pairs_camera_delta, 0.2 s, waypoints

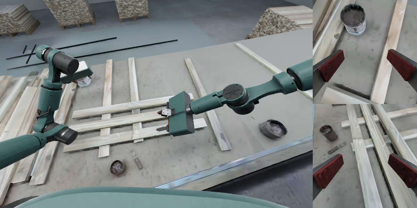R 16 73 457, -67 36 64, 6 -84 54, 70. L -430 -145 617, -24 8 97, 87 -43 25, 70. Base. Head 3 58. Camera 570, -3 -54 -84

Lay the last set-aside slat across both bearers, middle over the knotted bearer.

R: position x=+15 y=-1 z=+2 rotation rx=-0.1 ry=+1.1 rz=+1.4 grip=-1 | L: position x=+0 y=+0 z=+0 rotation rx=+0.0 ry=+0.0 rz=+0.1 grip=-1 | base forward=+0 left=+0 turn_left=+0.0 | head pan=+0.0 tilt=-0.1
